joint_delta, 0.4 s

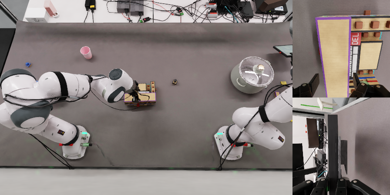R joints -42 36 -12 -103 98 130 -39, 573 -1024 137, 87 5 -49, -49 -4 -87, 15. L joints -23 0 -37 -149 -19 163 -134, 256 90 131, 5 -28 -96, 100 4 4, 69. Camera -154 26 1214, 34 1 -94, 1 -100 -1

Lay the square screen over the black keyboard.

R522345491411421507602485 L486419533548421406665499
